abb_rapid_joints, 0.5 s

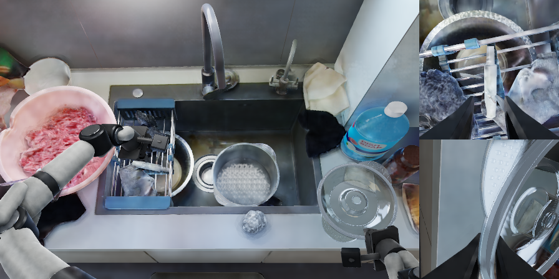R joints -58 113 -95 -112 -25 -14 1, 237 -430 276, 57 10 -82, 79 20 57, 13. L joints -58 48 -66 -86 5 10 -64, 469 174 231, -6 -30 -95, -98 18 0, 30. Camera 46 -44 1287, 41 3 -91, 2 -100 -2
T_ROB_R: MoveAbsJ [-58.4,113.3,-95.0,-112.2,-25.3,-14.2,0.7], vmax, fine, tool0;
T_ROB_R: g_MoveTo 13.4;
T_ROB_L: MoveAbsJ [-57.7,47.7,-66.2,-86.3,4.9,9.6,-63.8], vmax, fine, tool0;
T_ROB_L: g_MoveTo 30.3;

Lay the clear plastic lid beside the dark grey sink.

T_ROB_R: MoveAbsJ [-52.0,105.4,-95.7,-102.7,-24.9,-14.5,8.7], vmax, fine, tool0;
T_ROB_R: g_MoveTo 0.0;
T_ROB_L: MoveAbsJ [-57.7,47.7,-66.2,-86.3,4.9,9.6,-64.0], vmax, fine, tool0;
